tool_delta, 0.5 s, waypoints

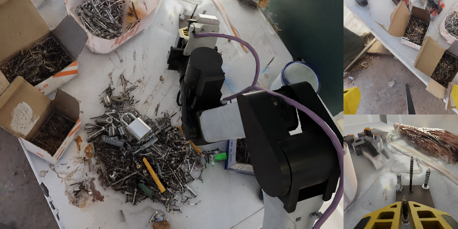R 183 671 448, 1 24 97, 100 0 -1, 6. L -272 390 368, 13 86 50, 97 1 -26, 94. Camera 718, 20 92 35, 98 -21 0

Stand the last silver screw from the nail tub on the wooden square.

R509500499500502501494 L500500500500500500501
